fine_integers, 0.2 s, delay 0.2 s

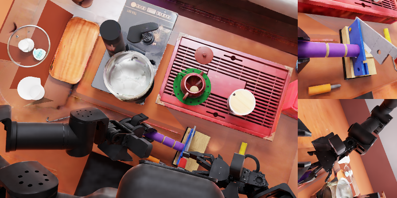R 150 -69 227, 12 97 -23, 92 -19 -34, 42. L 219 44 57, 13 -62 -77, -93 19 -31, 29. Camera 156 37 1252, 15 3 -99, 21 -98 0
14990,-6934,22718,-16299,-9895,-9295,4173,21935,4408,5741,16058,-21938,8899,2949

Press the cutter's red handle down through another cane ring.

14986,-6937,22701,-16304,-9888,-9295,4198,21006,499,5859,16067,-21941,8893,0
